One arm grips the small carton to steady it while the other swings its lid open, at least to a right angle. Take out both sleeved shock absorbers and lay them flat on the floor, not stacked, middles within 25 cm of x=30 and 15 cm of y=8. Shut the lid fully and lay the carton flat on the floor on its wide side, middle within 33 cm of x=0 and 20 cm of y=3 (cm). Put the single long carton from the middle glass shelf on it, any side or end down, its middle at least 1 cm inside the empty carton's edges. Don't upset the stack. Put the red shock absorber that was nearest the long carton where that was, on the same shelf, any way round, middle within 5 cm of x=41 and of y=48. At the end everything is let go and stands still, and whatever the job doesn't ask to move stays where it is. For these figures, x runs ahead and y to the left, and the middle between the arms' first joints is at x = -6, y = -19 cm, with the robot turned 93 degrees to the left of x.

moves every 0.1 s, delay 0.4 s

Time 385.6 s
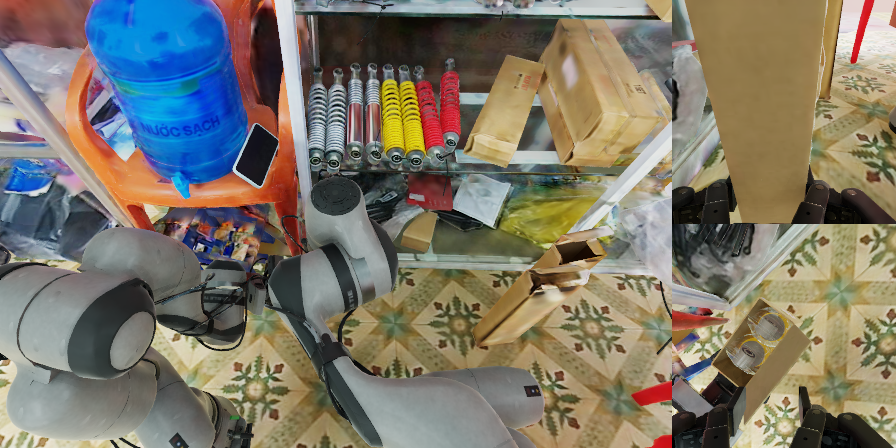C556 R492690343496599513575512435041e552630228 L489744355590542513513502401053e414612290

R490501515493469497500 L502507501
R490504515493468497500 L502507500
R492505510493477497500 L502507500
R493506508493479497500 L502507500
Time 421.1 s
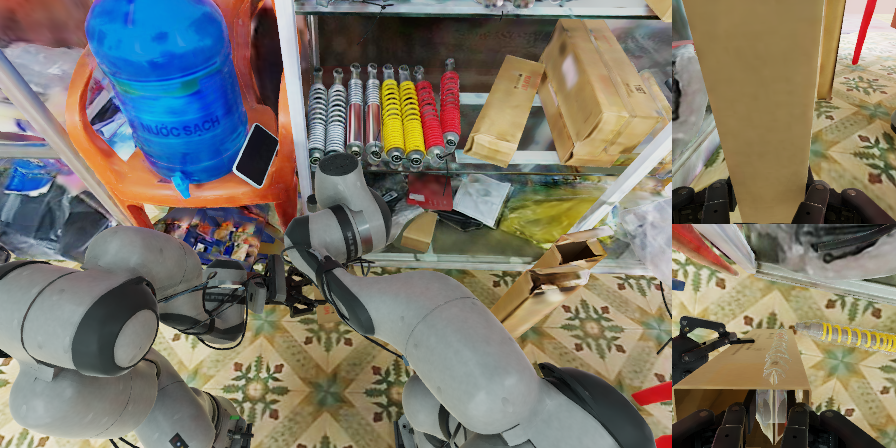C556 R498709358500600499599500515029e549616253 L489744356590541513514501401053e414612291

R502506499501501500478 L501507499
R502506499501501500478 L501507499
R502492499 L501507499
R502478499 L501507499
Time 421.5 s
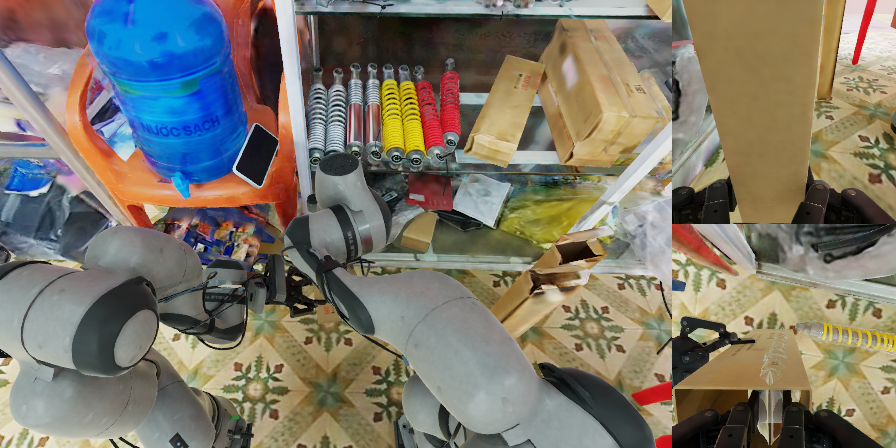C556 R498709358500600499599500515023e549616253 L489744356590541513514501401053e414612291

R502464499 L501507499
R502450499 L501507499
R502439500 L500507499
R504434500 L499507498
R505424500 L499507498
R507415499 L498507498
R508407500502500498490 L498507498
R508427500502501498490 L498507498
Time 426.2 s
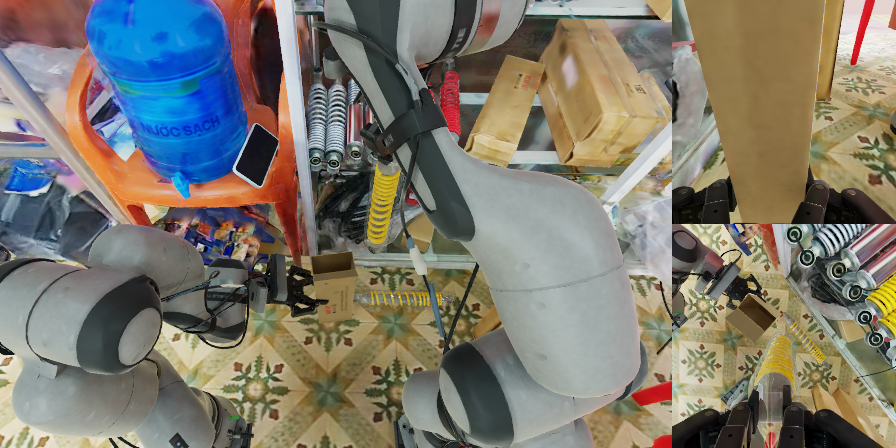C556 R521617359499600498560503580023e554611272 L490744356590541512513501401053e415612292

R506547486504482500490 L497507498
R507549486504483500490 L497507498
R507540488505487501490 L497507498
R507540488505486501490 L497507498
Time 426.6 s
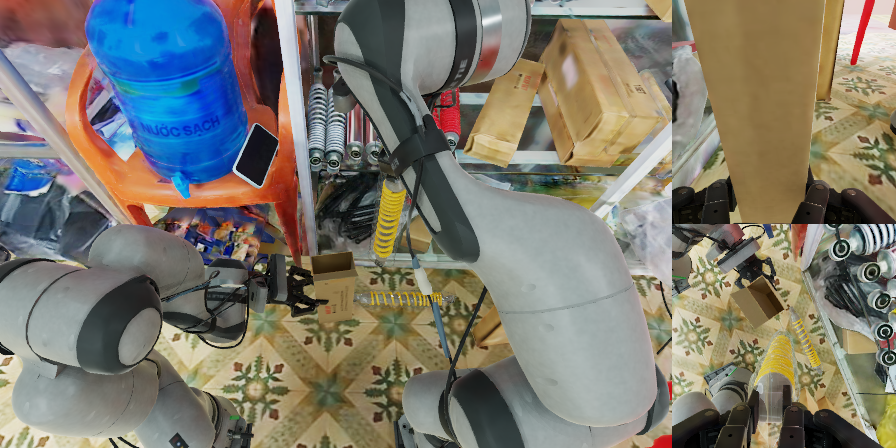C556 R522627356500600496540504592023e556613264 L490744356590541512513501401053e415612292

R506541488505485501490 L497507498
R505545487505483502490 L497507498
R506537489505486502490 L497507498
R506538489505486502490 L497507498
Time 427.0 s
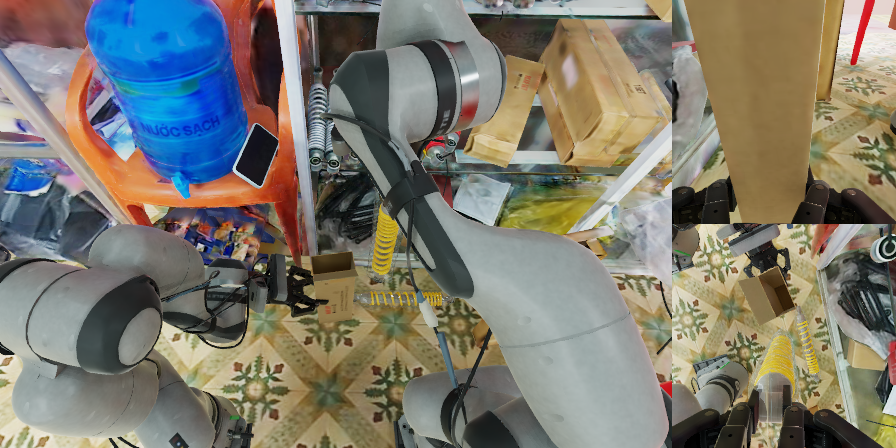C556 R521640352501600496526504597023e558615255 L490744356590541512513501401053e415612292

R505540489505485502490 L497507498
R504544488505483502490 L497507498
R504536490504486502490 L497507498
R504537489504487502490 L497507498
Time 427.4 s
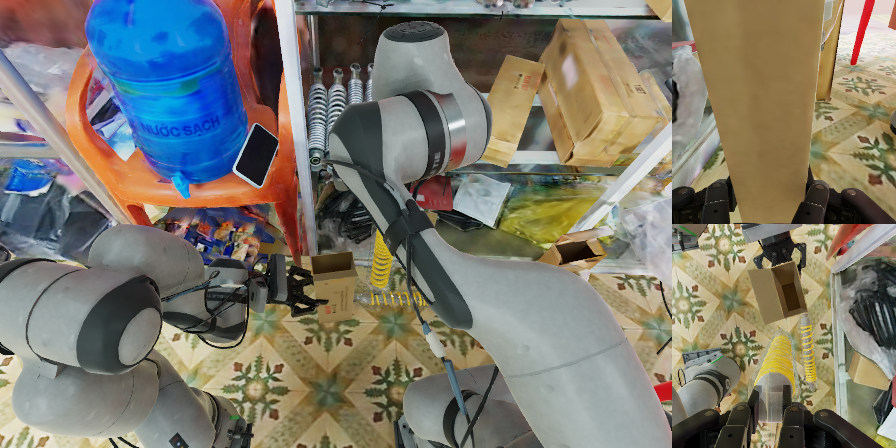C556 R521652349501600496511504599023e561617248 L490744356590541512513501401053e415612292

R504538489504487502490 L497507498
R503542489505486503490 L497507498
R503534490505488503490 L497507498
R503536489505492503490 L497507498
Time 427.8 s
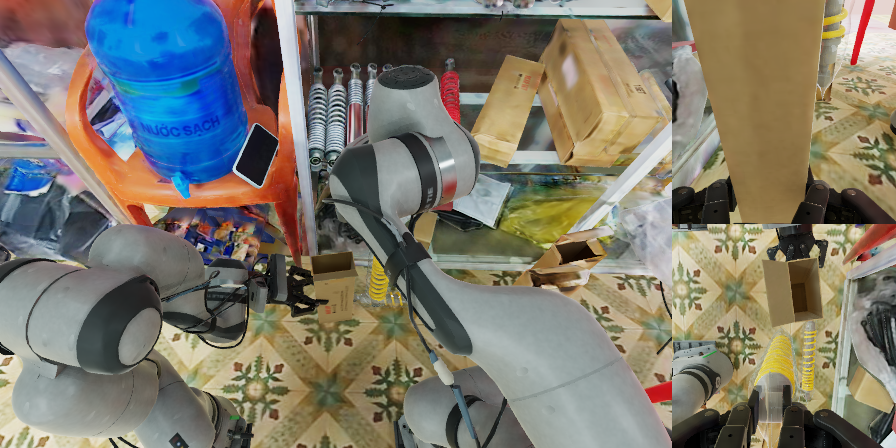C556 R521664346502600496497504600023e564620243 L490744356590541512513501401053e415612292

R502537489505495503490 L497507498
R501542488504497503490 L497507498
R500534490504498503490 L497507498
R498535490504499503490 L497507498
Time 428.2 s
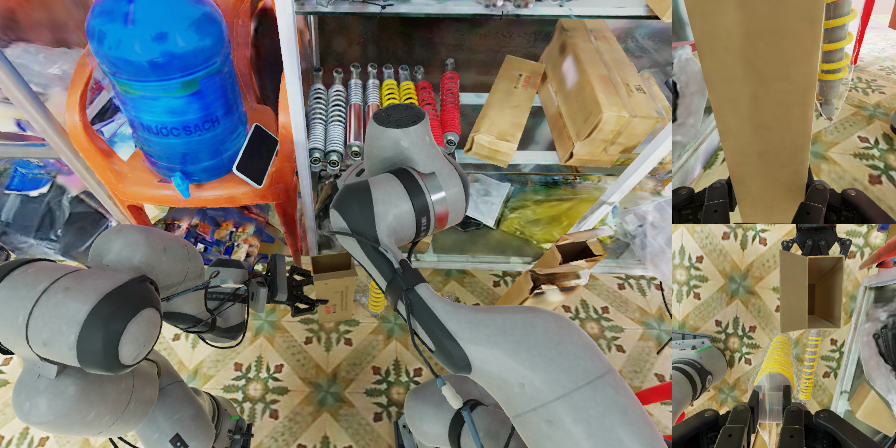C556 R520676343502600496486504599023e567622238 L490744356590541512513501401053e415612292

R495537490504499504490 L497507498
R494531492504499504490e517513485 L497507498
R493532493504499504490e516511488 L497507498
R492532495504500504490 L497507498
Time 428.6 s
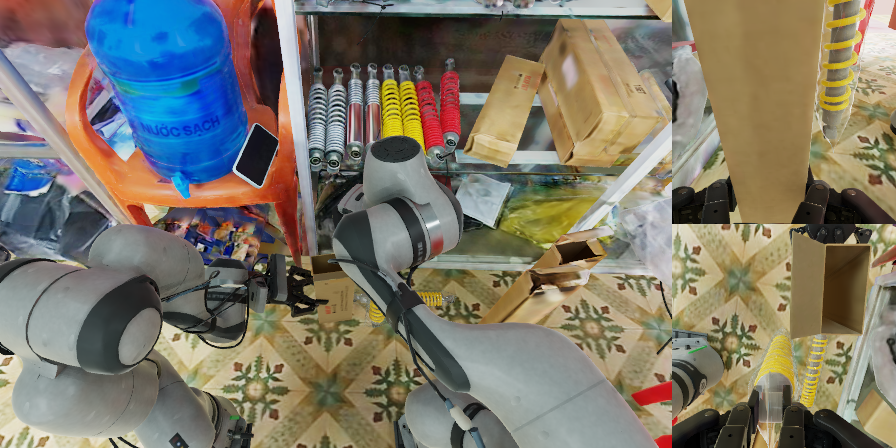C556 R521687340503600496485504599023e569625235 L490744356590541512513501401053e415612292

R495529497504501504490 L497507498
R499525498504501503490 L497507498
R503520499504501503490 L497507498
R506516499504501503490 L497507498
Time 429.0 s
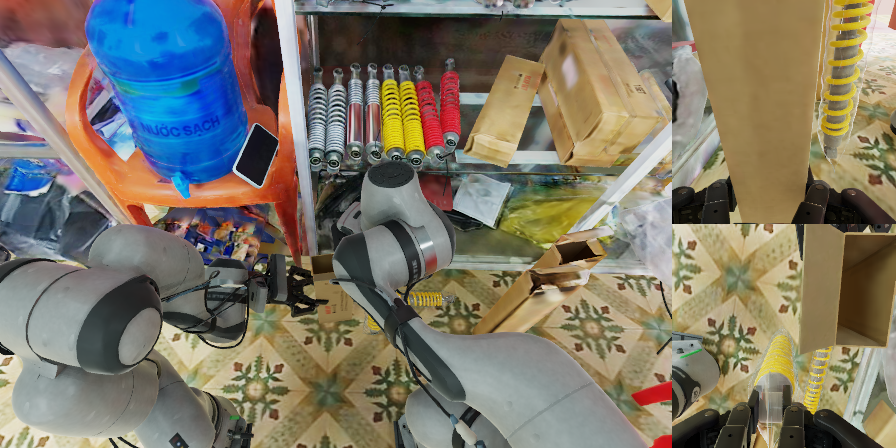C556 R520698339503600496483504598023e571626234 L490744356590541512513501401053e415612292

R511513500504501503490 L497507498
R515511501504501504490 L497507498
R527506504504500504490 L497507498
R539502507504500503490 L497507498
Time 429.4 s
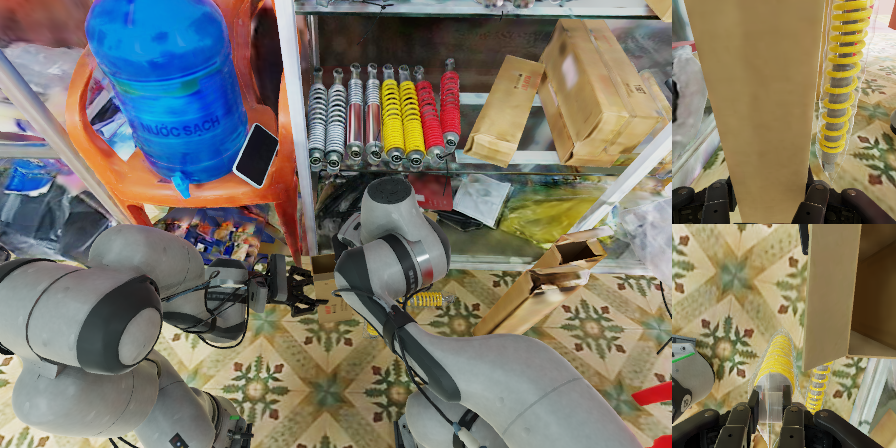C556 R521706339503600496483504599023e571626234 L490744356590541512513501401053e415612292

R548501509505499502490 L497507498
R552505509504499502490 L497507498
R549507506504499502490 L497507498
R548513505503498501490 L497507498
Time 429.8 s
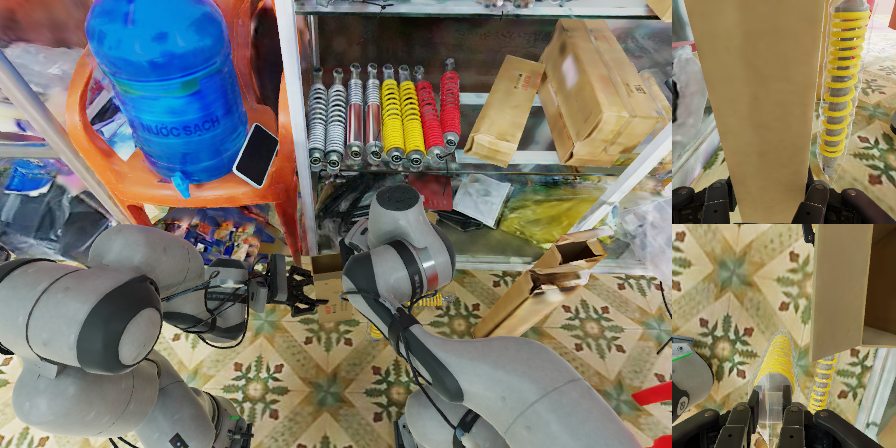C556 R526710339501600496485504599023e572627232 L490744356590541512513501401053e415612292

R548518504502498500490 L497507498
R549524504 L497507498
R538524501 L497507498
R536530500500498500490 L497507498
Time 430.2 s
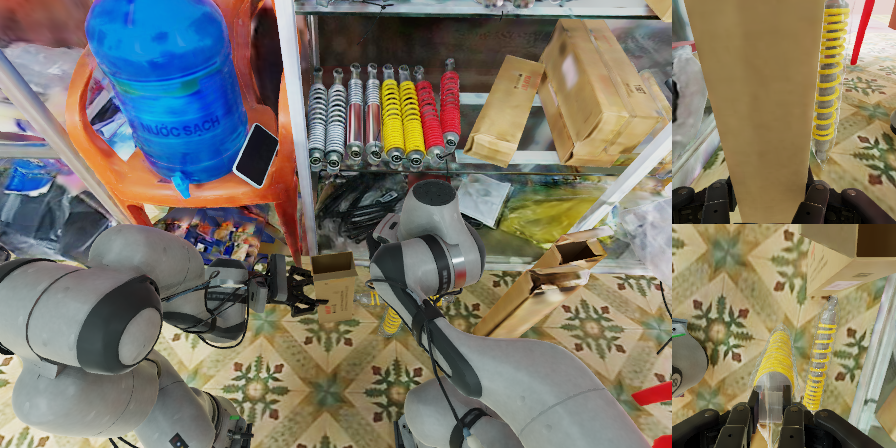C556 R540710342500600497486502599023e571629229 L490744356590541512513501401053e415612292

R536535499499498500490 L497507498
R539541499498497500490e503493509 L497507498
R530540497497497500490e504493510 L497507498
R527545497495497500490 L497507498
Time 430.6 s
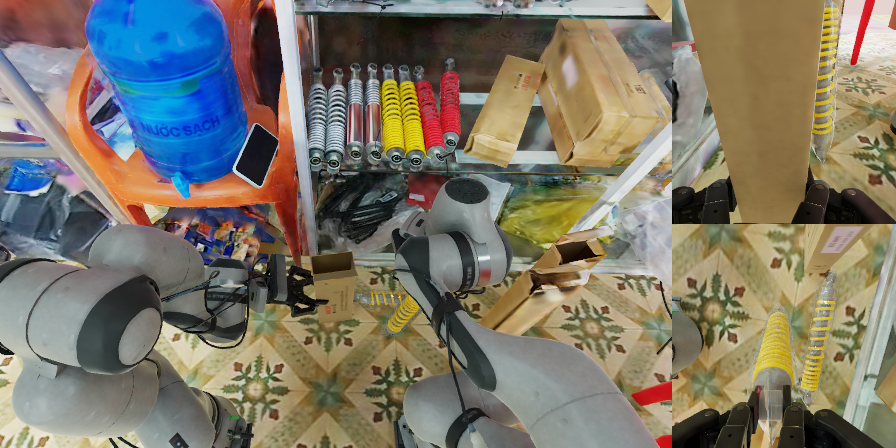C556 R553711345500600498486501599023e570630228 L490744356590541512513501401053e415612292

R525549496494497500490 L497507498
R528555496493497500490 L497507498
R519551494493498501490 L497507498
R519551494492498501490 L497507498
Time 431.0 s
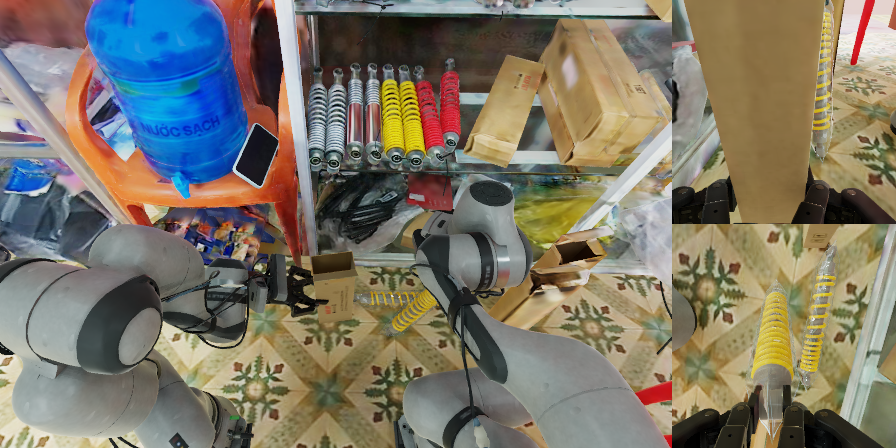C556 R565715347501600499486501599023e568628230 L490744356590541512513501401053e415612292

R520549496492497501490 L497507498
R525549498492497500490 L497507498
R520540498494497500490 L497507498
R517542498494497500490 L497507498
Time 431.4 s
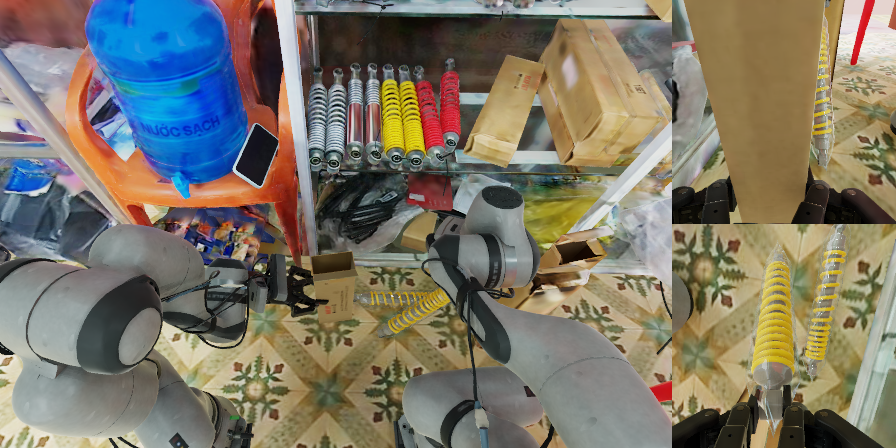C556 R573725348502600494487506599023e567624237 L490744356590541512513501401053e415612292

R515545499494497500490 L497507498
R515548500493497499490 L497507498
R512553499492497499490 L497507498
R510556499492497499490 L497507498
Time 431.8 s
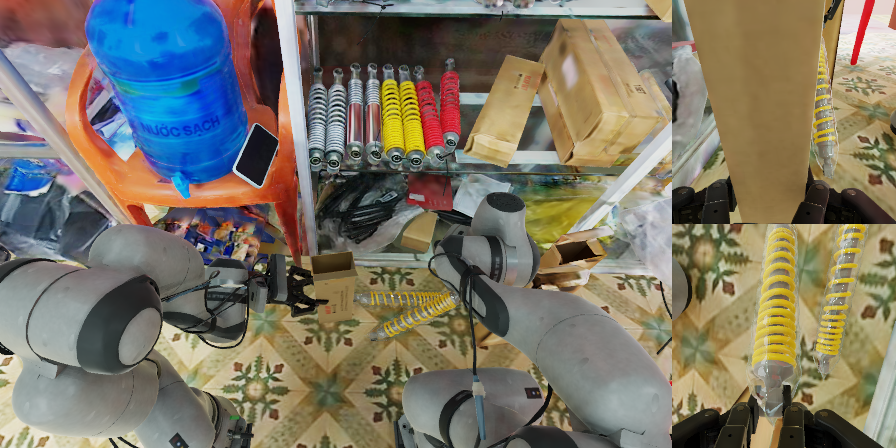C556 R580736348502599488487512598023e567618249 L490744356590541512513501401053e415612292

R508555499492497499490 L497507498
R506555499493498499490 L497507498
R504555500493498499490 L497507498
R501547500494498500490 L497507498
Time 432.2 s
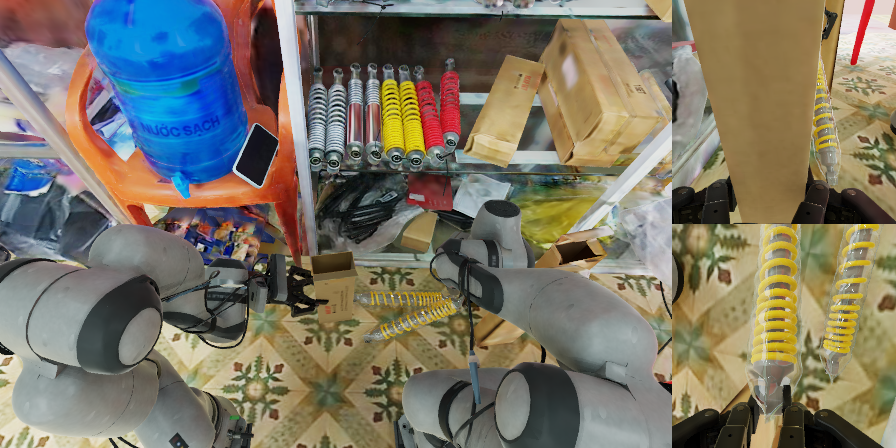C556 R584748348502598482486518597023e567613264 L490744356590541512513501401053e415612292

R498544500495498500490 L497507498
R497542500496498500490 L497507498
R496537500 L497507498
R496532499 L497507498
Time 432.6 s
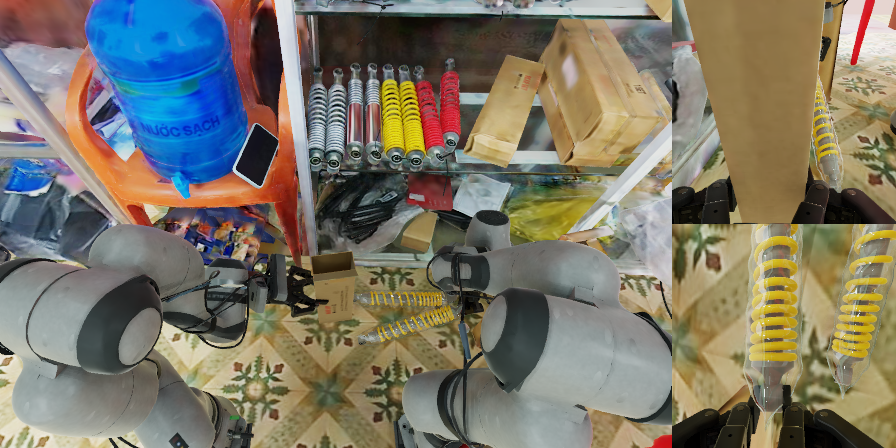C556 R587763348504597476486524596023e567612283 L490744356590541512513501401053e415612292

R496525499 L497507498
R496520499 L497507498
R495517499 L497507498
R494516498 L497507498
